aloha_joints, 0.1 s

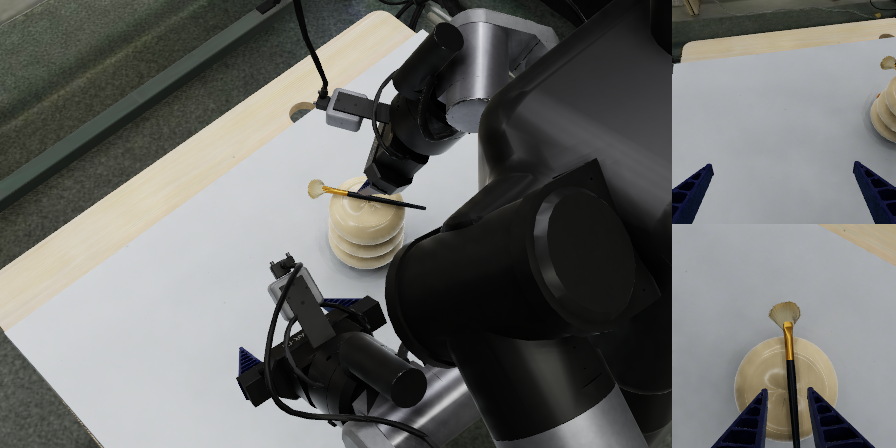R joints -19 -11 36 -109 -7 84 -77, 344 -16 152, 40 25 -88, 52 -85 0, 30. L joints 50 18 -13 -140 10 27 92, 236 218 209, 80 -12 -59, -15 -99 1, 103. Camera -159 511 1203, 39 -36 -85, -69 -73 0
[0.870, 0.315, -0.219, -2.438, 0.167, 0.475, 1.609, 1.00, -0.323, -0.185, 0.630, -1.907, -0.128, 1.465, -1.338, 0.29]

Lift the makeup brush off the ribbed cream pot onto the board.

[0.870, 0.315, -0.219, -2.438, 0.167, 0.475, 1.609, 1.00, -0.324, -0.192, 0.627, -1.905, -0.138, 1.460, -1.339, 0.29]
